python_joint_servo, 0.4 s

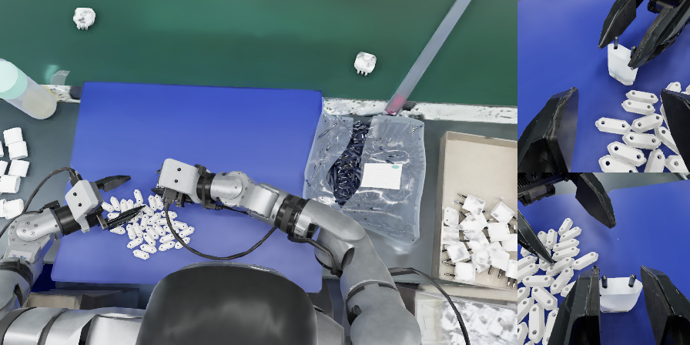R joints -54 -1 67 27 35 10 14, 232 195 45, 12 91 -40, 99 -14 -1, 29. L joints -2 81 -50 26 -69 -48 -51, 205 242 46, 51 -75 -43, -83 -56 1, 59. Camera 105 -4 725, 22 1 -97, 6 -100 0
right.servo_j([-0.947, -0.024, 1.167, 0.479, 0.616, 0.169, 0.244])
right.gripper.move(0.029)
left.servo_j([-0.039, 1.417, -0.874, 0.454, -1.211, -0.835, -0.894])
left.gripper.move(0.059)

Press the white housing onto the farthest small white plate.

right.servo_j([-0.942, -0.022, 1.177, 0.526, 0.601, 0.128, 0.287])
right.gripper.move(0.028)
